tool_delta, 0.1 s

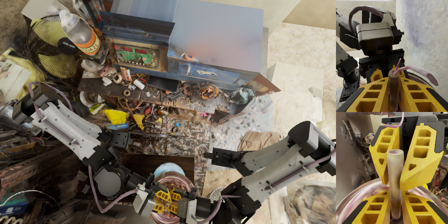R -3 579 -158, -97 20 16, 16 2 99, 12. L -7 537 -156, 88 8 -48, -48 1 -88, 12. Camera 897, -1 97 23, 100 1 0

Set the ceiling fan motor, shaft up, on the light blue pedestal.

R463524507479500495488 L463480502512498501488
